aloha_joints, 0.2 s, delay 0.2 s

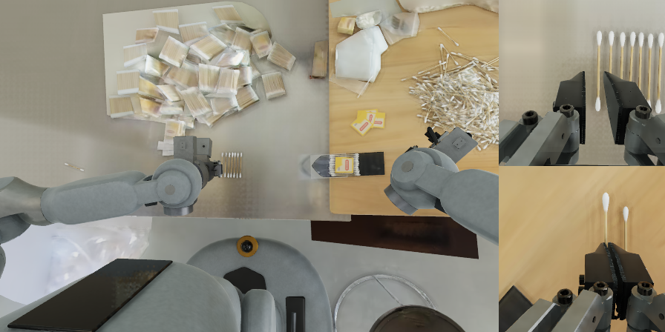R joints -133 -13 53 113 140 18 46, 352 -475 47, 30 -32 -90, -72 -69 0, 4. L joints 22 -59 55 -110 -107 10 -82, 360 51 0, 37 1 -93, 1 -100 0, 16. Camera 156 -196 850, 22 17 -96, 4 -99 -17
[0.384, -1.022, 0.969, -1.926, -1.863, 0.166, -1.423, 0.16, -2.324, -0.232, 0.934, 1.970, 2.436, 0.310, 0.804, 0.04]

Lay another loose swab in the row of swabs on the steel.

[0.381, -0.819, 0.951, -2.073, -1.882, 0.195, -1.368, 0.63, -2.365, -0.337, 0.945, 2.072, 2.406, 0.386, 0.830, 0.00]
